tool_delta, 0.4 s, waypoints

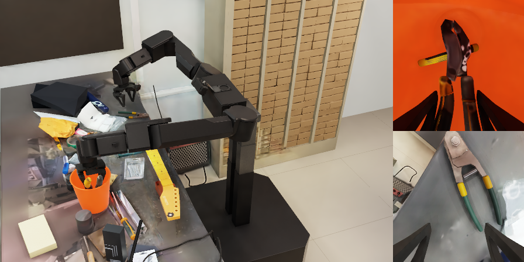R -354 1213 2035, 15 97 -17, -55 -6 -84, 70. L -387 1144 1303, 6 96 -27, 92 5 39, 51. Base. Camera 1267, 0 56 83, 100 0 0

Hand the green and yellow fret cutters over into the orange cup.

R522515501505501477501 L502501502500500500459 B500500500
